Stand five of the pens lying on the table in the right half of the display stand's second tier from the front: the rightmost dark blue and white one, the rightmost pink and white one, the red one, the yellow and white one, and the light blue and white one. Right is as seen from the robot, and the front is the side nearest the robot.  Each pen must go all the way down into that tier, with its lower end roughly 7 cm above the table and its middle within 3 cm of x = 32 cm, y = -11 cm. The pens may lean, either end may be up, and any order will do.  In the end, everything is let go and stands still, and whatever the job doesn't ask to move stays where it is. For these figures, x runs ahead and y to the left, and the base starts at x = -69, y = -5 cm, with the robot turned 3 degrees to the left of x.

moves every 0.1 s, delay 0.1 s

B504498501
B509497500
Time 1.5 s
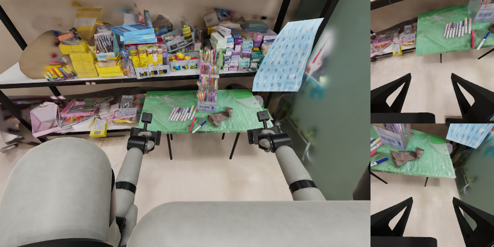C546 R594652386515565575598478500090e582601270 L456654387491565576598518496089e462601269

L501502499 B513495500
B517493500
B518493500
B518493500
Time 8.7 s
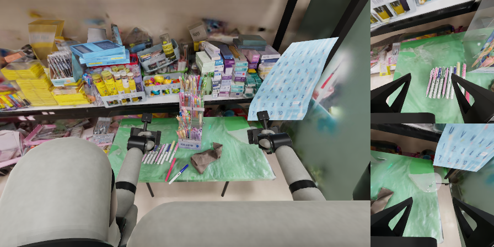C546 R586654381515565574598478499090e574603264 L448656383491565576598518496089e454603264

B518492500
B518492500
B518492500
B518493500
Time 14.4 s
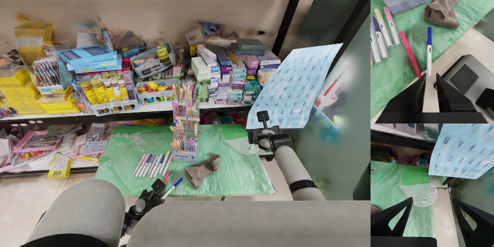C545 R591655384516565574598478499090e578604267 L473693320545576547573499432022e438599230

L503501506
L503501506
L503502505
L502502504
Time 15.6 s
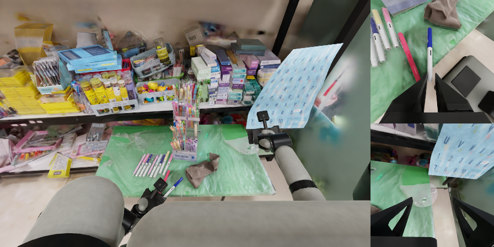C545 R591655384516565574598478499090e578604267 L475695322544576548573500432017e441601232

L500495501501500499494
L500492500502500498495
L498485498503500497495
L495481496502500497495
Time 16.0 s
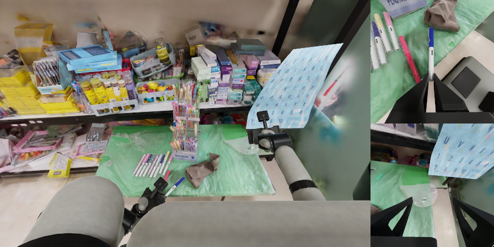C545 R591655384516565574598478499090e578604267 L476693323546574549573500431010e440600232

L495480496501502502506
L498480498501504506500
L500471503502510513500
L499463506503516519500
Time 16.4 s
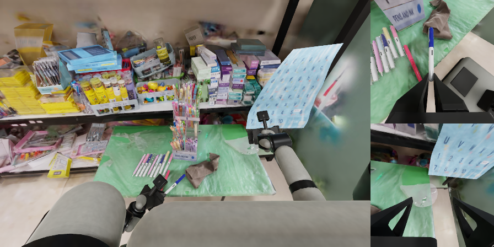C545 R591655384516565574598478499090e578604267 L476685322548573549570502429010e436597229

L504454513504527522500
L507449518505534524500
L508444526508539525500
L509442529509541524500
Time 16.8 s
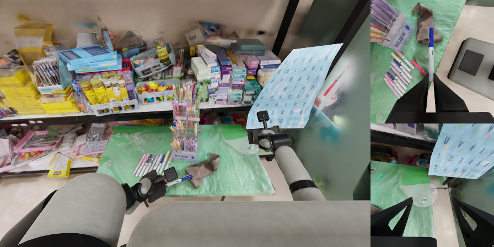C545 R591655384516565574598478499090e578604267 L480667326540585536531524408010e423585240

L511441532510541523500e482460547
L514438537513540522500e489464544
L516437541515535521500
L518438543516530520500
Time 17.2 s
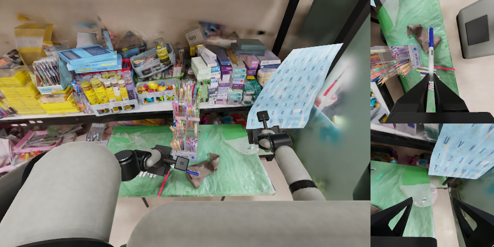C545 R591655384516565574598478499090e578604267 L485645337529592528467537413010e417572257

L523442543516524518500
L525445544517519518500
L525449545517512519500e519497538
L524453545517507520500e523496541
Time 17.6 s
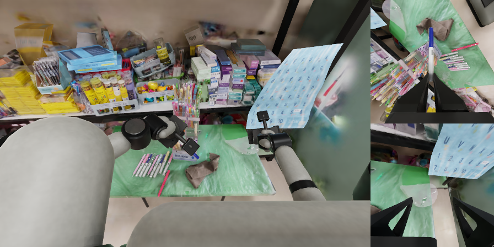C545 R591655384516565574598478499090e578604267 L493624354514590540431538438010e421569270

L523457547516504521500
L522461549516502522500
L522472542513503522500
L522479537511504522500
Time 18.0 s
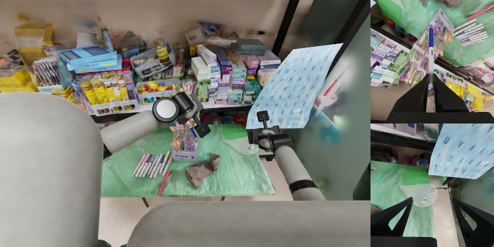C545 R591655384516565574598478499090e578604267 L500610371488580558418525449010e433569286

L516486532508504520500e530485530
L514490527506505517500e526483525
L509493521505504513500
L506495517504503509500
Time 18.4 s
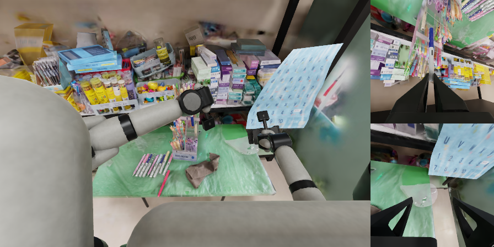C545 R591655384516565574598478499090e578604267 L506606383472569567411507456010e444565297

L505499508502502505500
L504500504501502503500
L503499501e501492503
L502499501e500492503
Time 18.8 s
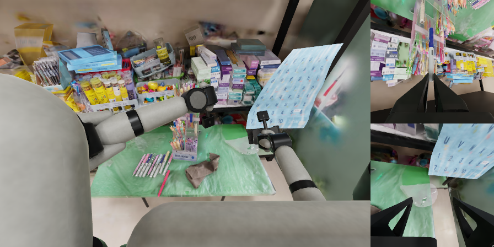C545 R591655384516565574598478499090e578604267 L507606386468565569409500458010e447563299

L501498501
L501498502
hold
hold
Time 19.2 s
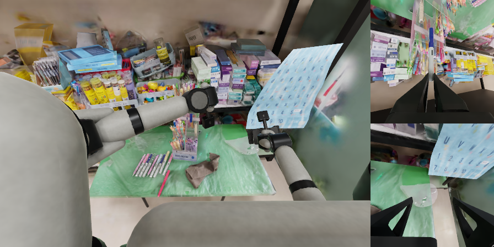C545 R591655384516565574598478499090e578604267 L507605386468564570409499459010e448562300

L499503503500498497500
L498506505500497496500
L499512504500498497500
L502513504
L502517502
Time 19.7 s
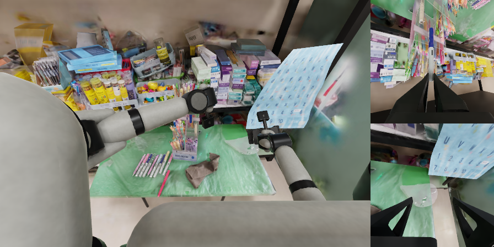C545 R591655384516565574598478499090e578604267 L506608387467565569410501456010e448563300

L502519502e505503501
L502523501e506503501
L503525499
L504523501
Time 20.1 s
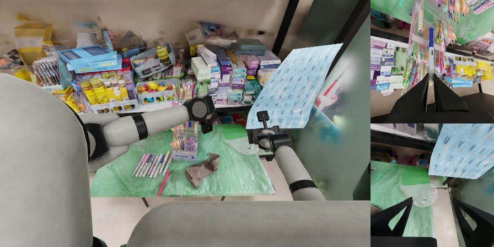C545 R591655384516565574598478499090e578604267 L506616388467565568410501456010e450565300

L504527501
L502533499
L502533499
L502531500
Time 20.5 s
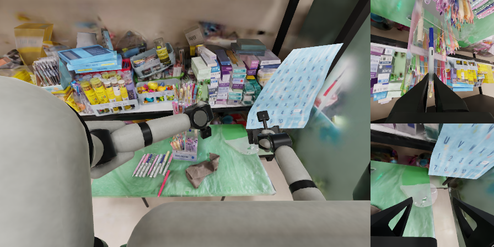C545 R591655384516565574598478499090e578604267 L505626389467565569411502455010e453569299

L502531501
L502529501
L502527501
L503522501
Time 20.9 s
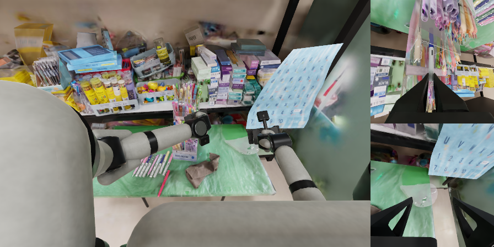C545 R591655384516565574598478499090e578604267 L505638390467565569410501456010e457574298

L502519502
L501513503
L501509503
L502505502
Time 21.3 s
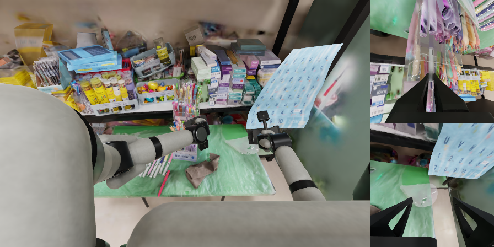C545 R591655384516565574598478499090e578604267 L504646390467565569410501456010e460577298

L502504502
L502501502
hold
L501499501
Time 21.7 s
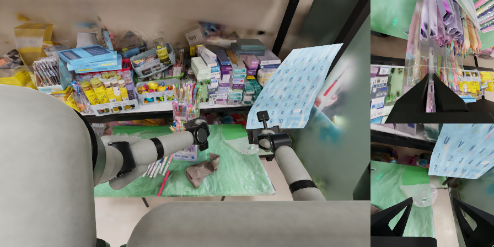C545 R591655384516565574598478499090e578604267 L505647390467565569410501456010e461577298

L501499501
hold
L501500501500500500514
L500500501500500500512
L501499501501500500508
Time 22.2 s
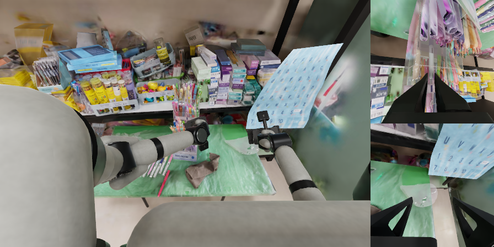C545 R591655384516565574598478499090e578604267 L505647390467565569410501456018e461577298

hold
hold
hold
L502498497
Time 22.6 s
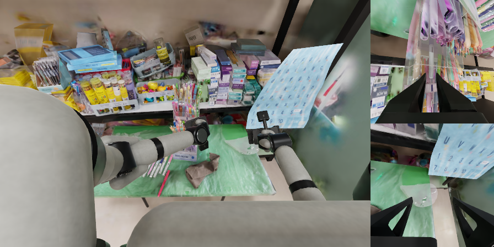C545 R591655384516565574598478499090e578604267 L505647390467564569410501456022e461577298

L503496494
L503491490
L502487486
L500486479498497496500
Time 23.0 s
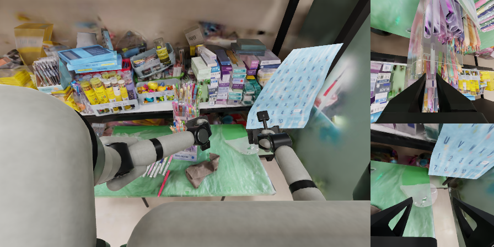C545 R591655384516565574598478499090e578604267 L506644388468564569410502456022e459577297

L498484476498494491500
L492486465497491484500
L489492452494490478500
L481504444490491475500
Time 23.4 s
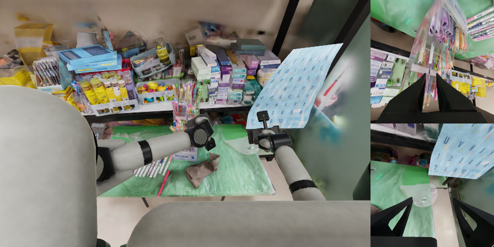C545 R591655384516565574598478499090e578604267 L508635378475570566416518449022e449576292

L474512444488492474500
L469518447489491474500
L466520450489490475500
L465529448487485477500
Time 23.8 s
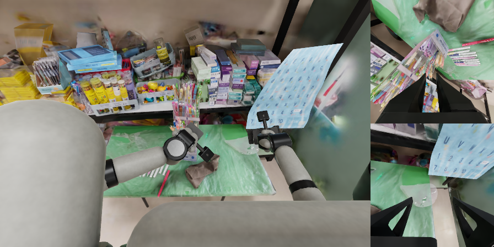C545 R591655384516565574598478499090e578604267 L500638357499584554434539436022e432576278

L463533449486481478500
L464538452488473477500
L464541454489467477500
L467547455490459476500
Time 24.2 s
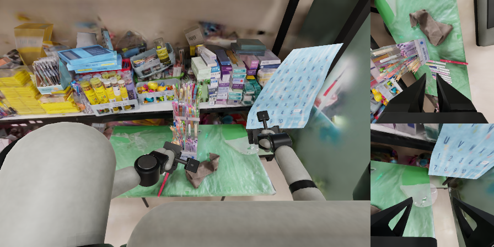C545 R591655384516565574598478499090e578604267 L486650340514589543473545415022e422575262

L470549457492454475500
L475552462495450474500e512532452
L480554464496449472500e524537446
L485550475499454472500
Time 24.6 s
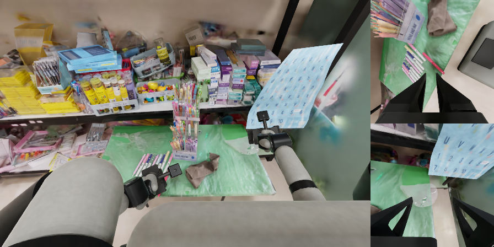C545 R591655384516565574598478499090e578604267 L474668328517587547547535419022e424585244

L489546482502459474500
L499539487502468476500
L500532493502474479500
L501520501503483485500
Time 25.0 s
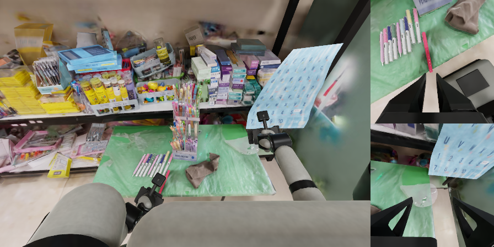C545 R591655384516565574598478499090e578604267 L469686322518580557589512456022e438598227

L500513505503488489500
L502506504502494493500
L501503503501497496500
L502499503501499497500
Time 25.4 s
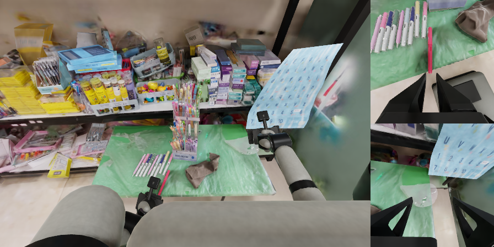C545 R591655384516565574598478499090e578604267 L468691322518577561595502469022e445602225

L501499503
L501498503
L501498503
L501498503
L501498503
L501498503
L501498502
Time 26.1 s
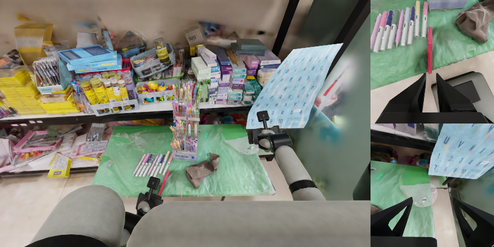C545 R591655384516565574598478499090e578604267 L468691322519577562595501470022e445602225

L501499501
hold
L501499502
hold
L501502502500500500505
L500504502500500500506
L502504504
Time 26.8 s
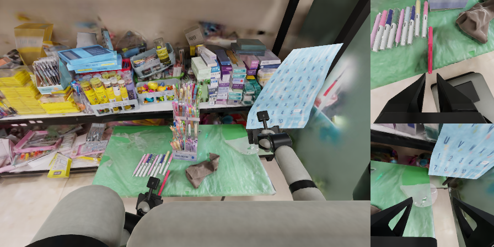C545 R591655384516565574598478499090e578604267 L468692322519577561596500471025e446603225

L503503508
L504502507
L506501507
L506502507
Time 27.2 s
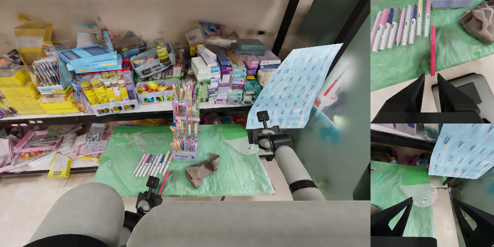C545 R591655384516565574598478499090e578604267 L467693324518576562596500472027e447603227

L505501506
L505500506
L505501505
L505502505
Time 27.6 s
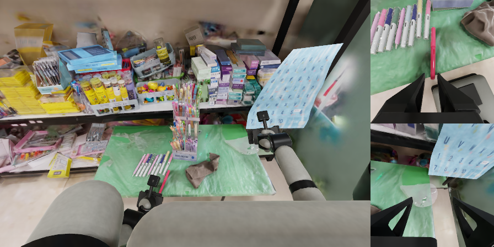C545 R591655384516565574598478499090e578604267 L468694326518576562596500472027e447604229

L504501505
L505500503
L505499502
L505499501
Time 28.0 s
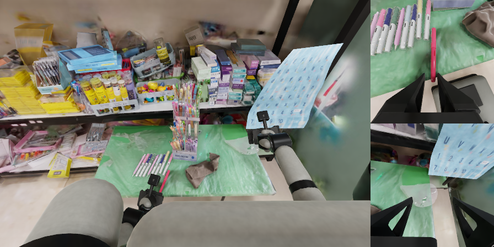C545 R591655384516565574598478499090e578604267 L468695327518576562596500472027e448605230

L504499501
L504499501
L504500501
L504499501
L503499501
L503500500
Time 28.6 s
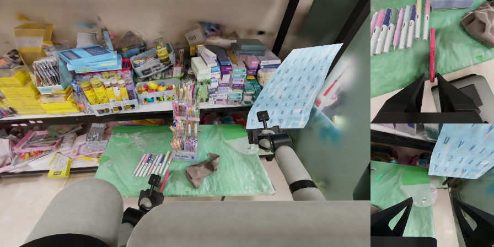C545 R591655384516565574598478499090e578604267 L468695327519576562596500471027e448605230

L502500500
L502499500
L502499501
L502500500
L502500500
L502499500
L503500500
L502500500
L502500500
L503500500
L502500500
L503500500
L503500500
L503500500
L502499501
L502500500
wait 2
L502501500500501500495
L502502500500501500495
L501501501500500500493
L501500501501500500493
L501496500502500499493
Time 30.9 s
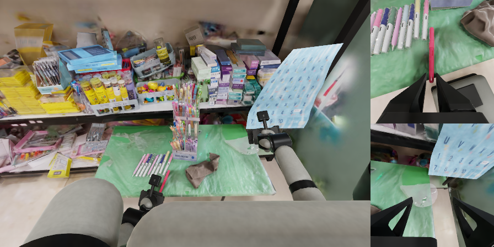C545 R591655384516565574598478499090e578604267 L469695327519576562596500470019e448605230

L500492499503500499493
L498486497503500499494
L497481494503500499495
L495480496501502503495
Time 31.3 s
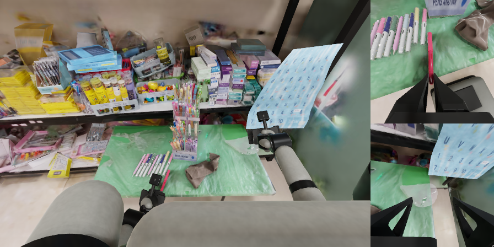C545 R591655384516565574598478499090e578604267 L470691328521573565595500469010e447604228

L496481497499505507495
L499472502497513516495
L503462505496521522506
L509453513497532526500
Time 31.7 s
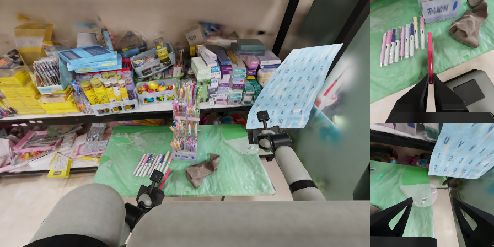C545 R591655384516565574598478499090e578604267 L471682326520578560590511457010e439599229

L507447521499540528500
L509444525500546529500
L510442528502547529500
L511440533505545528500
